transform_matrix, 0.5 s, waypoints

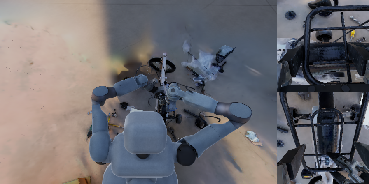R 402 -206 457, 18 -1 -98, 5 100 0, 79. L 502 -209 397, -14 -70 -70, -99 6 14, 67. Camera -134 27 1565, 51 0 -86, 0 -100 1
right matrix: -0.981 0.054 0.184 0.402 0.053 0.999 -0.011 -0.206 -0.185 -0.001 -0.983 0.457; gripper: 0.079
left matrix: 0.060 -0.988 -0.143 0.502 -0.709 0.059 -0.702 -0.209 0.702 0.143 -0.697 0.397; gripper: 0.067

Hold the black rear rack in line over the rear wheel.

right matrix: -0.984 0.055 0.170 0.411 0.053 0.998 -0.014 -0.208 -0.170 -0.005 -0.985 0.413; gripper: 0.074
left matrix: 0.059 -0.988 -0.143 0.502 -0.709 0.059 -0.703 -0.210 0.703 0.142 -0.697 0.397; gripper: 0.026
